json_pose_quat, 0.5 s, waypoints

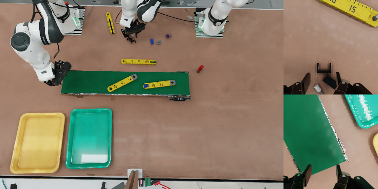R 490 -420 163, 0 1 -100, 90 -43 -1, 53. L 118 -43 45, 8 3 -100, 42 -91 1, 54. Camera 865 19 1036, -32 1 -95, -1 100 1
{"right": {"position": [0.490, -0.420, 0.163], "rotation": [0.003, -0.845, -0.535, 0.001], "gripper": 0.053}, "left": {"position": [0.118, -0.043, 0.045], "rotation": [0.006, -0.976, -0.214, -0.044], "gripper": 0.054}}

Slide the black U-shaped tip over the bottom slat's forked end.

{"right": {"position": [0.489, -0.420, 0.163]}, "left": {"position": [0.120, -0.041, 0.015], "rotation": [0.010, -0.977, -0.211, -0.040], "gripper": 0.055}}
